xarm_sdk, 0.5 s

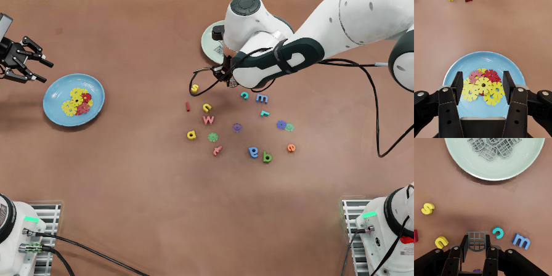R 438 -103 89, 7 1 -100, 14 -99 0, 30. L 429 456 163, -17 -77 -62, -98 22 0, 53. Camera -214 -5 1083, 42 -1 -91, -2 -100 0
right.set_servo_cartesian([437.6, -102.9, 88.7, 179.9, -4.1, 8.1])
right.set_gripper_position(288)
left.set_servo_cartesian([428.8, 455.9, 162.9, 179.8, -52.0, -102.4])
left.set_gripper_position(508)

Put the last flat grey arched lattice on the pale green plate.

right.set_servo_cartesian([525.0, -88.0, 87.0, 181.5, -3.3, 8.8])
right.set_gripper_position(3)
left.set_servo_cartesian([428.8, 455.8, 162.9, 179.7, -52.0, -102.3])
left.set_gripper_position(511)
